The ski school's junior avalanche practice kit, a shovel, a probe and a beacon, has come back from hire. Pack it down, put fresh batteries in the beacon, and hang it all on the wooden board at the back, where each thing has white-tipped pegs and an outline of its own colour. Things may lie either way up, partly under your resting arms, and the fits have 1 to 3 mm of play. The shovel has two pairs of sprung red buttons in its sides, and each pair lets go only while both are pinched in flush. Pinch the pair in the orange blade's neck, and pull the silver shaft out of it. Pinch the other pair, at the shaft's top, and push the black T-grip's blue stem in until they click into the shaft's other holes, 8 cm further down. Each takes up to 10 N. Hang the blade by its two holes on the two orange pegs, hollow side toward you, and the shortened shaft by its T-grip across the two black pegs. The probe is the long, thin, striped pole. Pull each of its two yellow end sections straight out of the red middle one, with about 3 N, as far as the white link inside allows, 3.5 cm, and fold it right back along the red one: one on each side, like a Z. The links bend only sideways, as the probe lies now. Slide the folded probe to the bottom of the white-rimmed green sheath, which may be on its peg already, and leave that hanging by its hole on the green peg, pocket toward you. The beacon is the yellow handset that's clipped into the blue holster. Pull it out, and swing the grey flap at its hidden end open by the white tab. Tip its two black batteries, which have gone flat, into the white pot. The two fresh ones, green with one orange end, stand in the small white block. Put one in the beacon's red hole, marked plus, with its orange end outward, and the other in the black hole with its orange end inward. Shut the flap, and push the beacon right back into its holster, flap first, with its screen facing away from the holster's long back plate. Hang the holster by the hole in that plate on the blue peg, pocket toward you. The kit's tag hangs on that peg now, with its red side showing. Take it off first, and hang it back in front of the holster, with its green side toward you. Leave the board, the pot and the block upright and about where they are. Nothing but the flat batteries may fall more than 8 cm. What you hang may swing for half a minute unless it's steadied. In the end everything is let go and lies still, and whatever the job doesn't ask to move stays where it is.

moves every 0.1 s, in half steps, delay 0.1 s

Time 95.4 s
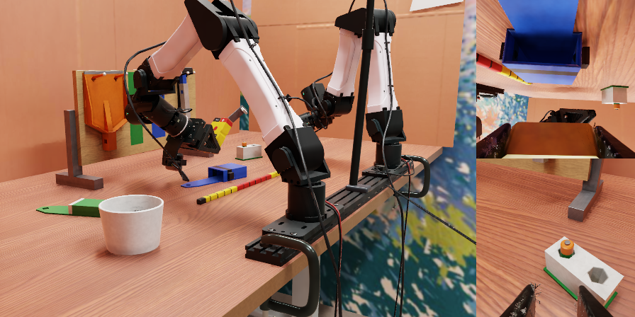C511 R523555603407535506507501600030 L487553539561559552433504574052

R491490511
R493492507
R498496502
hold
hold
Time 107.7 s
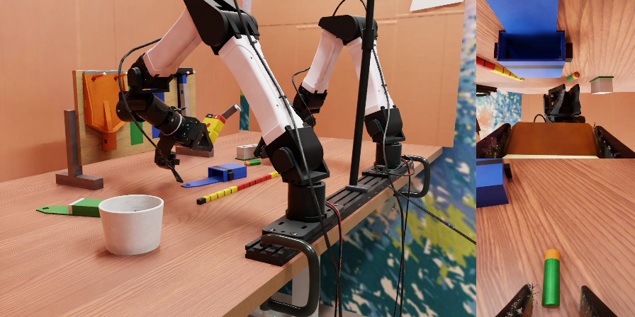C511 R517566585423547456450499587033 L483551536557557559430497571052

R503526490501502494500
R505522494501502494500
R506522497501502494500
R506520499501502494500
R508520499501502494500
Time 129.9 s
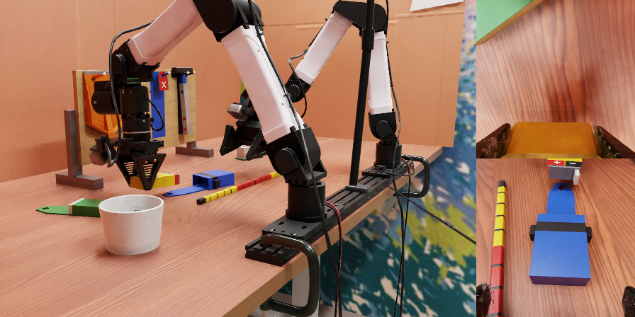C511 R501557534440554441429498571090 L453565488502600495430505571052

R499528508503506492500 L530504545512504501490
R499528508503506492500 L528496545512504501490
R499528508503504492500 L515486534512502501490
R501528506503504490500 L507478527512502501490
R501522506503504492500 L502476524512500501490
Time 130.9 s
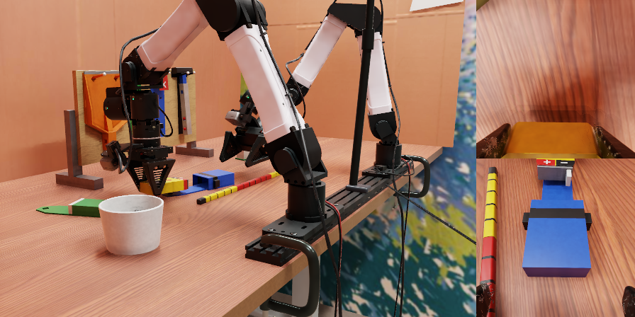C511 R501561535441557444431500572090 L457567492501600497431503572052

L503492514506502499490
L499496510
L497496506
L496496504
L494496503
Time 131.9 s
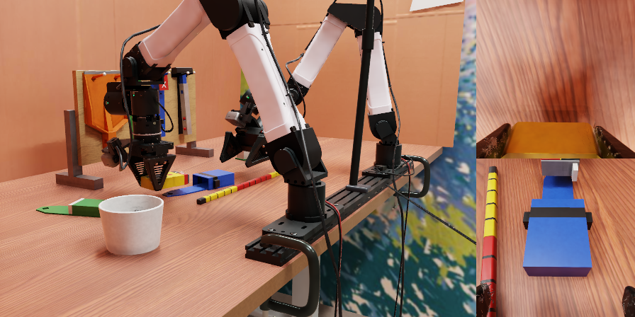C511 R501561535441557443431500572090 L457566494501600500431500572052

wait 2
R492504495498502500484 L504504502
R485512492498504498484 L508508505500498498490
R474518483500504500492 L513514507
R466522481 L521520510
R462518480 L525526511
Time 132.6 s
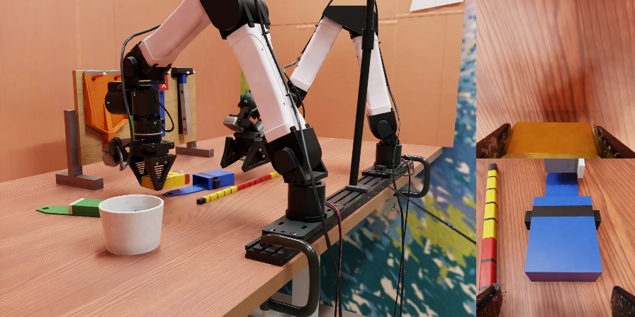C511 R499565531442558443431502572074 L457566496500600501432499573052

R463516484 L531530507
R465512487 L536532500497496494490
R465510488502502504500 L534530497497496494490
R469504491 L529526495497498494490
R475500493501502506500 L525520492497498494490
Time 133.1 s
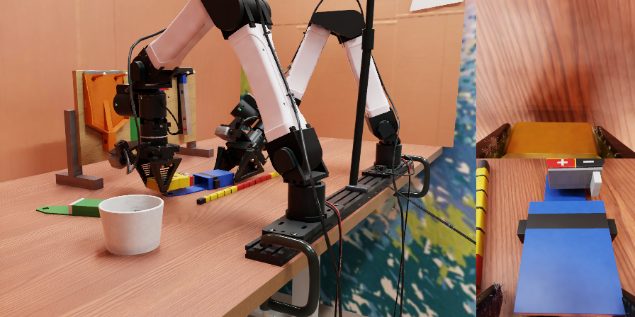C511 R494570527443558442431503572074 L459568499499600502432498573052

R480494498501502506500 L521518490497498494490
R484494502501502506500 L519518488497498494490
R483492504503502506500 L519518488497498494490
R485490505503502506500 L519518488497496494490
R485490505503502506500 L515514491496498496490
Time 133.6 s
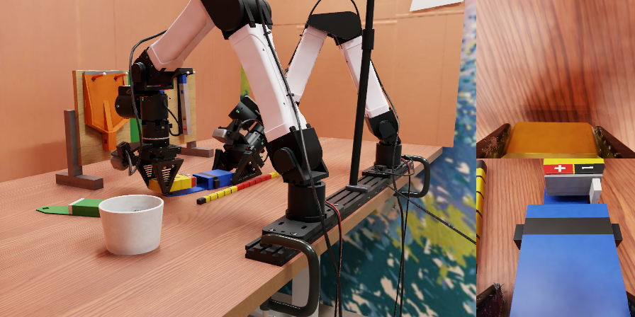C511 R494570526442558442431503572074 L461569498501600501432500573052

R485490505 L509508495
R487492505502500504460 L504504498
R492494503502500502460 L502504498
R498498502500500502460
R500500500500500500460
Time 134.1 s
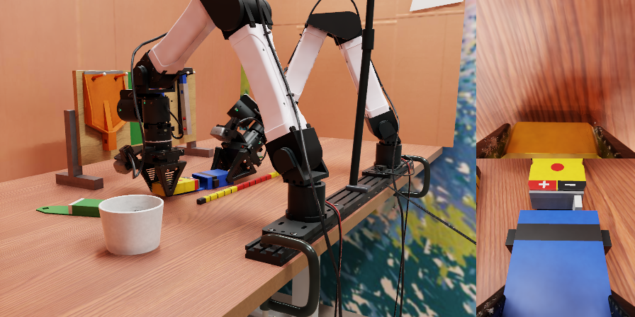C511 R492569527441557443431500573059 L462570498502600501432501573052

R502500500500500500460
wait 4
L504502504500498500490
L505504509
L509504513502496500490
L511506515
L517504514
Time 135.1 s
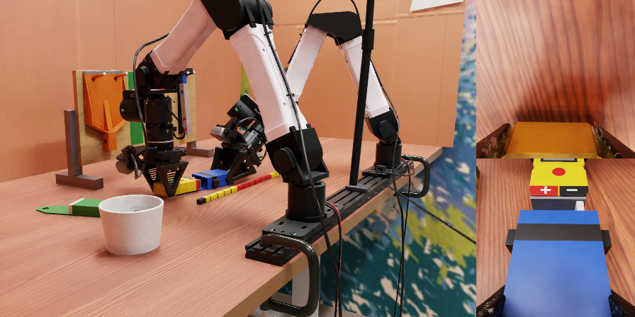C511 R492569527441557444431500573059 L463571500501600501431500572052

L521502514
L524502516
R502498496 L526500519
R500496496498496502490 L530498523500500498490
R501494494 L531498527502500498490
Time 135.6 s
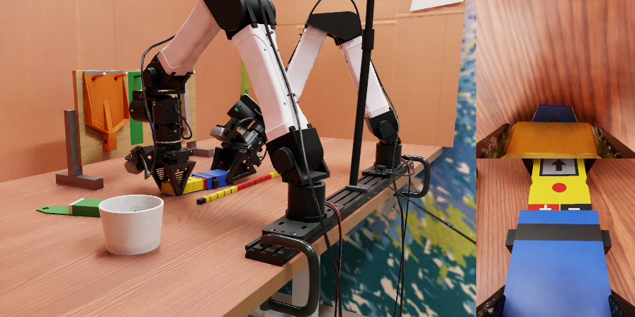C511 R492569527440557444432500573059 L467571504501600502431500572052

R497490490498494504490 L537498532507502495490
R495486485495494506490 L541498534509502491490
R494482483495492508490 L543498536511502489490
R492478481495490508490 L550496541511502487490
R490476479495490510490 L559496550514502485490
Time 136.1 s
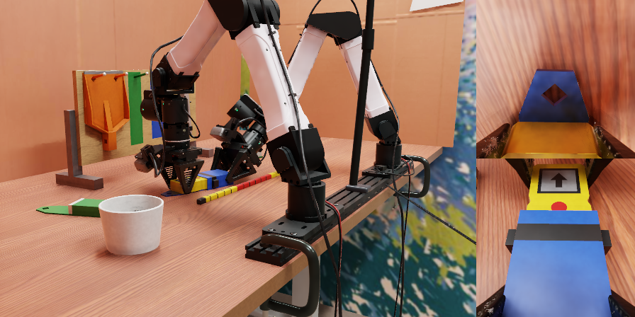C511 R492569527440557444432500573059 L472571509502600503432499573052

R488472477495490510490 L561496550514502485490
R486470475495488512490 L558496548514502483490
R487468473495488512490 L561496550514504481490
R483466470495488514490 L558496548514506483490
R481464470495488514490 L556496548514506483490
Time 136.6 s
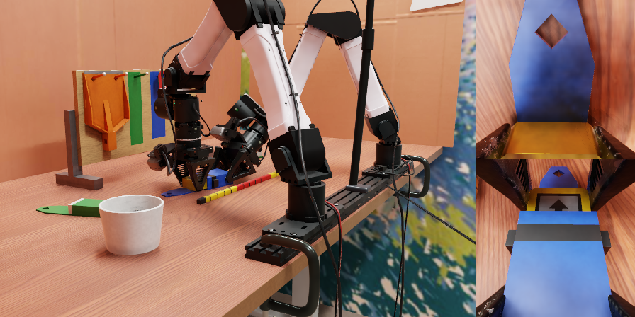C511 R491569527440557444431500573059 L477571513502600504432499573052

R486474483497492510490 L534498525505504492490
R490486495499496506490 L512500505498502500490
R498494500500498502490 L502500498496500502490
R504502504500500498490 L495500489494498501490
R504502504 L497500492
R502502504 L496500496
R502502502 L496500496
L496500496
L496500496
R502502504 L496500496
L496500496
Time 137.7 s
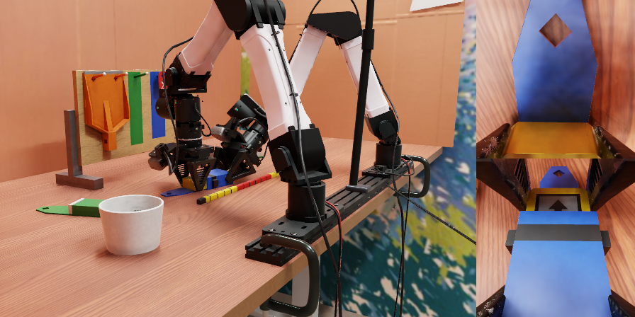C511 R491569527440557444431500573059 L477571513502600503431499573052

L494500497
L494500497
L494500499
L494500499
L494500499
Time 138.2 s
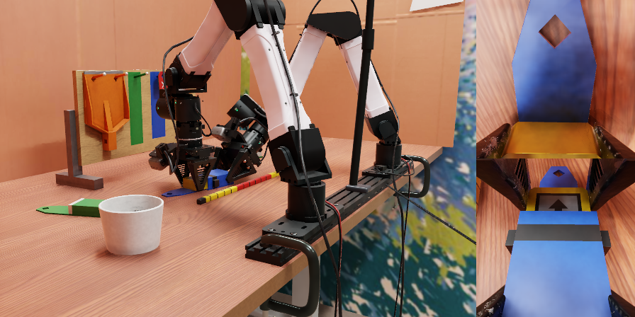C511 R492569526441557443431500572059 L477571512502600502431500572052

L494500499
L494500499
L496500502
hold
hold
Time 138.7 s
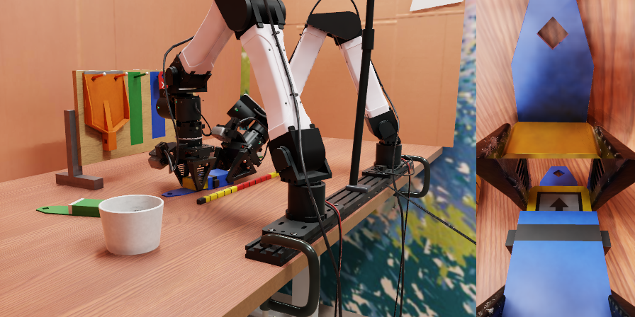C511 R492569526441557443430500572059 L477571512501600502431499573052

hold
R500500500500502500514
R500500500500502500514
R500500500500502500512
hold
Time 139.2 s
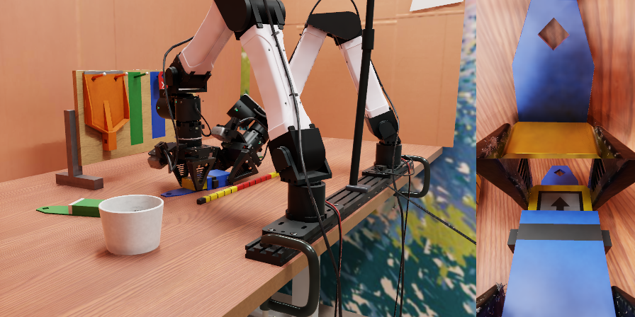C511 R492569526441557443430500572071 L477571512500600501431499573052

L504500502
L504500502
R504498500500498500500 L504500502
R506494501 L504500502
R519478514500496502500 L504498502
R529458527502496504500 L504494502
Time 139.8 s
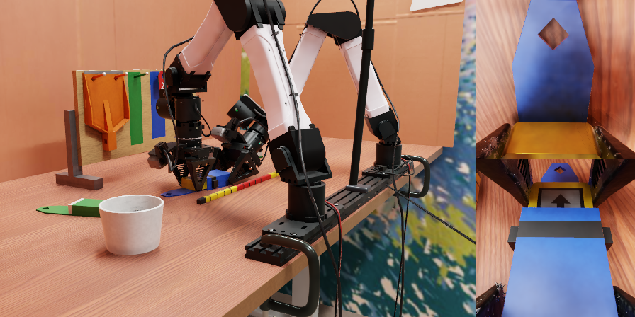C511 R493570527442559443431501572071 L477571512500600501431499573052

R530426545509502509500 L500466500502502500490
R521402550519506512500 L496440498500504502490
R501404554536512520500 L482412500500514516490
R480416564556520526500 L463390506503522532490
R465426569566526527500 L443374504505534551490
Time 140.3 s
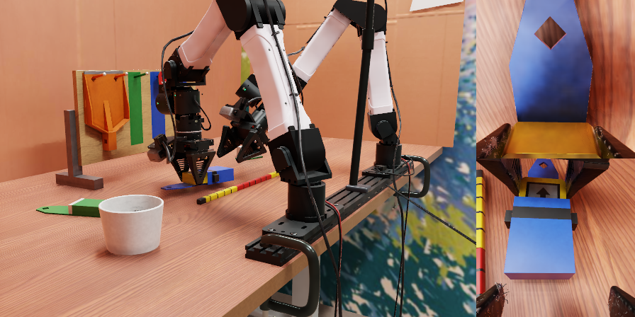C511 R496555537436563456436487576071 L476565511499600496434502575052

R458426574571528529500 L431366503506542563490
R455418568573526531500 L432368501505546567490
R455410568573526531500 L434374499503546569490
R455404566575526532500 L438382492499546566490
R455400564575526534500 L445392483496544564490
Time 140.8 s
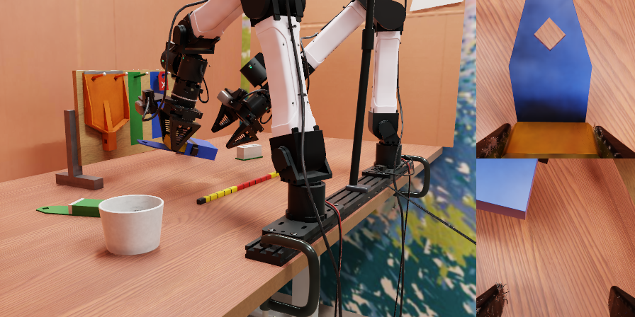C511 R490545548423563493451447569071 L462542515461592509461475589052

R459398564575526534500 L452402477494542560490
R464398563573526531500 L456404480496538558490
R466400559573526529500 L468420479500524544490
R466402555574524527500 L474438475505510533490
R467412551572524523500 L484462474504502519490
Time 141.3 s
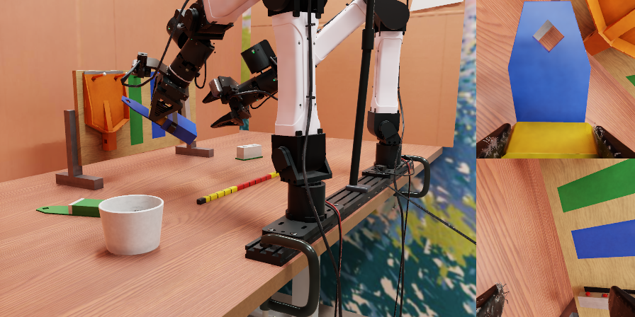C511 R483528558412539527475413542071 L454527516438574524492463592052

R467428549573524517500 L494478475501500512490
R467436547569524515500 L498482478501498508490
R466438543565524516500 L498478480501498508490
R456446540549518515500 L498476482503496508490
R446460537533512513500 L498476482503496508490
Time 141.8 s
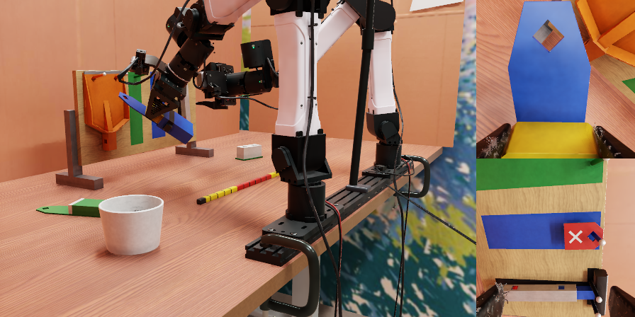C511 R474515565412507547495400506071 L454527515437573525494464593052

R448474533517508508500 L498478484503496506490
R455482532505506507500 L497488488
R472484519501502506500 L499498494
R483484510 L500504498
R489488505
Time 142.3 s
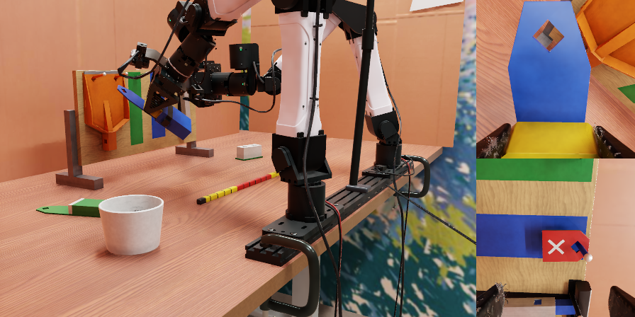C511 R468513570414502551498400500071 L453524513434571525493462592052

R490486503
R490486503
R490486503
R492490501
R496494500
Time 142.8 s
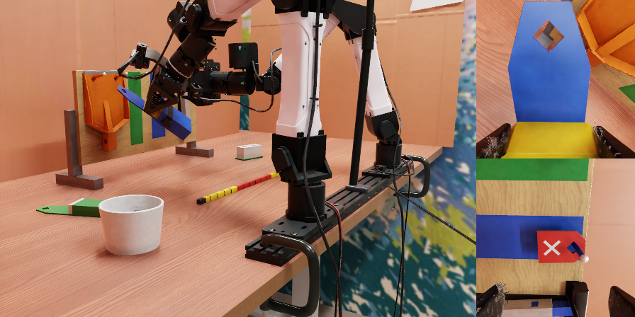C511 R467512570414500550500400500071 L453524513434571525493462592052

hold
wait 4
R487500505498498498500
R475498508
R454498522496496496500
R439502530495496493500
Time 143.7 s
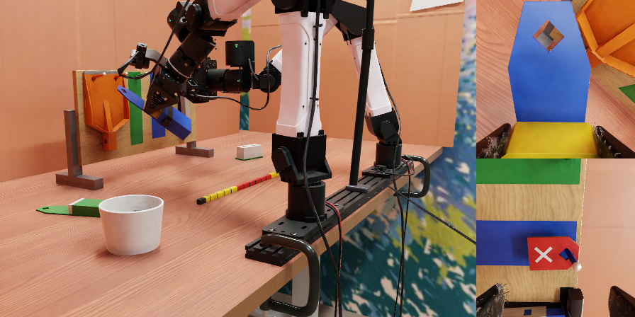C511 R462510572413501550499400500071 L453524513434571525493462592052

R441504532495498493500
R449502529494498495500
R464504519496500498500
R475504514
R487508507
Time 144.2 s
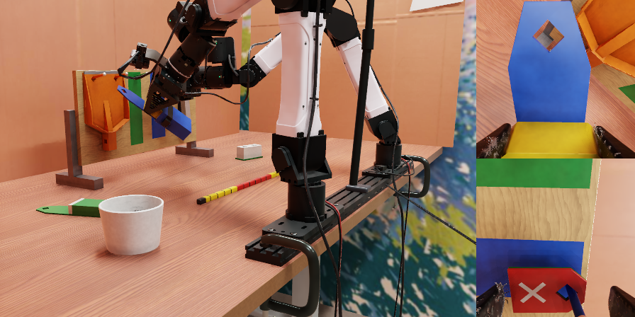C511 R452510578413503550497400501071 L453524513434571525493462592052

R494510503
R498510502
R498510500
R500510500
R500510500
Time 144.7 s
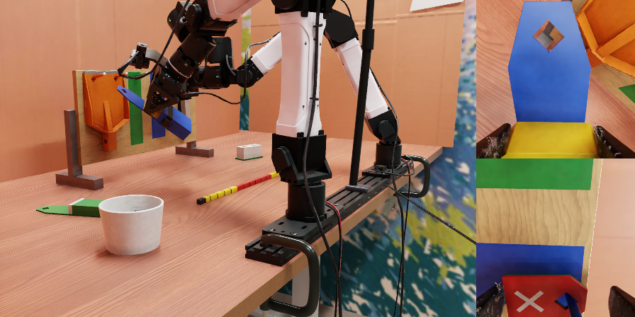C511 R452510578413504550496400501071 L453524513434571525493462592052

R500508500498500498469
R500506500498500498469
R500504500498500498485
R500500500500500500491
R500498500500500502491
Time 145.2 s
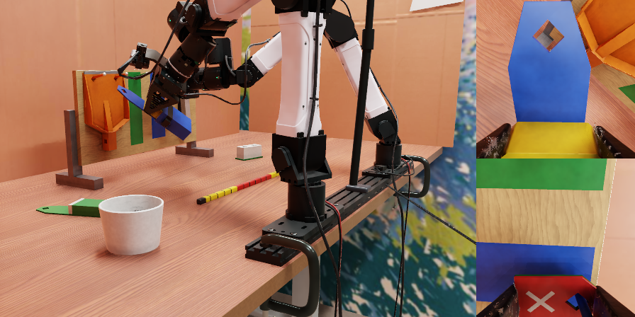C511 R452512578413506550495400502050 L453524513434571525493462592052

R500498500500500502491
R502494498
R505490494
R509490491
R513488489
R513488489
R513488491
R513488493
R515488493
R513488493
R511490495
R507494495
R505498494
